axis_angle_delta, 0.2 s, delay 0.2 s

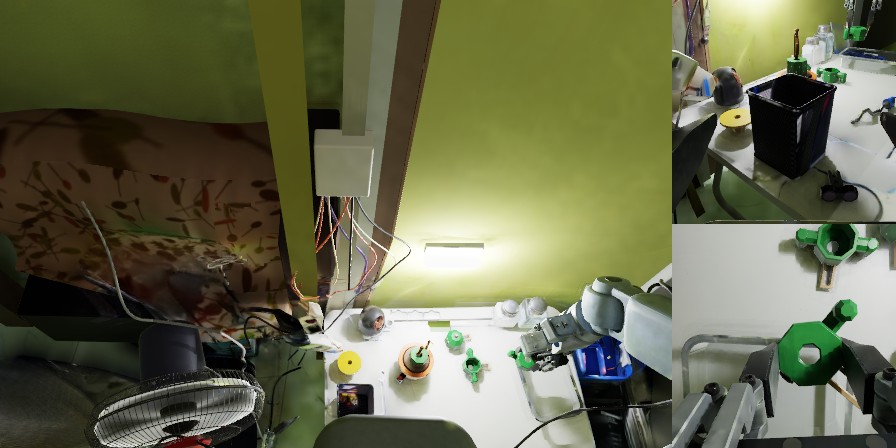R 359 -360 108, -6 22 -97, 96 28 1, 40. L 188 96 128, 67 -74 -9, -74 -67 0, 100. Camera 15 54 1300, 49 1 -87, 2 -100 0

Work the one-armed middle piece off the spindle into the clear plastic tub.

right position: 0.0 -4.8 -2.3; rotation: 0.02 0.11 0.99 2.0; gripper: 0.0
left position: 0.0 0.0 0.0; rotation: -0.28 -0.96 0.03 0.1; gripper: 10.1
